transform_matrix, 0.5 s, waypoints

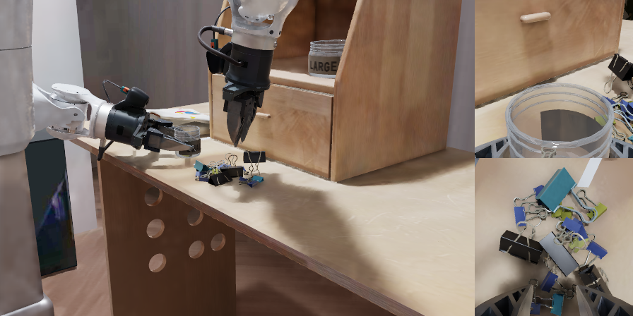R 387 -86 77, -8 19 -98, 90 43 1, 27. L 381 73 35, 69 -68 -26, -70 -71 0, 50. Camera -197 -792 323, 61 74 -29, 77 -64 -1
right matrix: -0.422 0.903 -0.077 0.387 0.882 0.429 0.195 -0.086 0.209 0.014 -0.978 0.077; gripper: 0.027
left matrix: 0.184 -0.705 0.685 0.381 -0.179 -0.710 -0.682 0.073 0.967 0.003 -0.256 0.035; gripper: 0.050

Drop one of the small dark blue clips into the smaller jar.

right matrix: -0.233 0.969 -0.076 0.389 0.935 0.245 0.258 -0.135 0.269 -0.011 -0.963 0.041
left matrix: 0.182 -0.705 0.686 0.381 -0.180 -0.710 -0.681 0.073 0.967 0.001 -0.256 0.035; gripper: 0.009
